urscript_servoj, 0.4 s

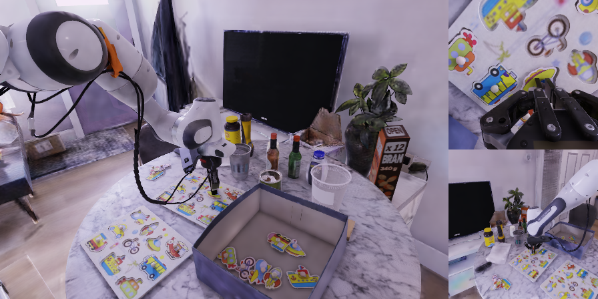R joints 20 54 -12 -89 15 142 38, 673 110 24, -2 0 -100, 61 79 -1, 12. Camera 147 -421 599, 66 58 -48, 64 -77 -6
servoj([0.3426, 0.9392, -0.2092, -1.5608, 0.2540, 2.4813, 0.6616])
rq_move(220)

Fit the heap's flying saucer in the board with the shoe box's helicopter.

servoj([0.3403, 0.9466, -0.2017, -1.5638, 0.2582, 2.5127, 0.6610])
rq_move(254)
